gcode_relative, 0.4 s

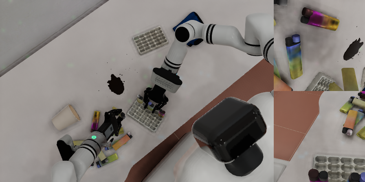R 262 -34 21, -16 62 -76, 97 25 0, 26. L 306 77 102, 19 -72 -67, 69 -38 61, 22. Camera 117 178 1203, 18 -18 -97, -70 -71 0

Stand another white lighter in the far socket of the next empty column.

T1 G91 G1 X0.0 Y0.0 Z0.0 A0.0 B0.0 C0.0 S26.5
T2 G91 G1 X-6.4 Y-31.9 Z-6.9 A-5.5 B28.6 C19.9 S0.0
